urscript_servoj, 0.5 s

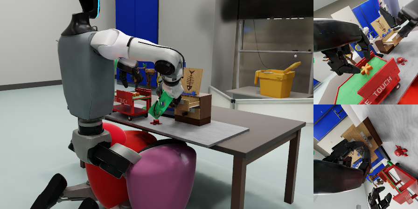R joints -50 -61 94 0 -64 17 -42, 325 -111 106, 78 3 -63, -4 100 0, 14, tips 6 76 130, 3 99 124, -42 41 60. L joints -48 78 -70 -23 29 5 4, 290 128 161, 32 12 -94, -41 91 -2, 39, tips 3 -61 131, -1 -109 127, -42 -40 59. Camera -521 -933 352, 66 72 -20, 74 -67 0
servoj([-0.8800, -1.0612, 1.6382, -0.0019, -1.1211, 0.2946, -0.7246]) # right
rq_move(217) # right
set_thumb([0.006, 0.076, 0.130]) # right
set_index([0.003, 0.099, 0.124]) # right
set_middle([-0.042, 0.041, 0.060]) # right
servoj([-0.8420, 1.3654, -1.2254, -0.4060, 0.5059, 0.0819, 0.0735]) # left
rq_move(151) # left
set_thumb([0.003, -0.061, 0.131]) # left
set_index([-0.001, -0.109, 0.127]) # left
set_middle([-0.042, -0.040, 0.059]) # left

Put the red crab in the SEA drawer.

servoj([-0.8689, -1.0860, 1.6422, -0.0301, -1.1304, 0.2775, -0.7402]) # right
rq_move(157) # right
set_thumb([0.004, 0.068, 0.132]) # right
set_index([0.002, 0.103, 0.125]) # right
rq_move(135) # left
set_thumb([0.003, -0.062, 0.131]) # left
